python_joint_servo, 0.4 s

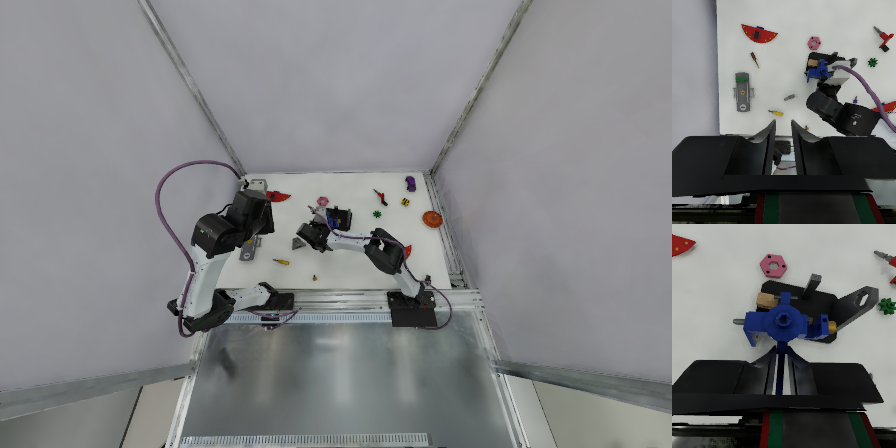R joints 62 124 89 -23 51 44, 330 74 77, 85 -6 -53, -2 -100 9, 17. L joints -35 68 107 -89 -25 -26, 199 238 375, 73 1 -69, 1 -100 0, 23. Camera -146 2 970, 49 1 -87, -1 -100 -2
right.servo_j([1.088, 2.160, 1.557, -0.394, 0.898, 0.769])
right.gripper.move(0.017)
left.servo_j([-0.613, 1.188, 1.873, -1.549, -0.443, -0.455])
left.gripper.move(0.023)

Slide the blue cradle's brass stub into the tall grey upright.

right.servo_j([1.044, 2.159, 1.524, -0.245, 1.003, 0.777])
right.gripper.move(0.000)
left.gripper.move(0.022)
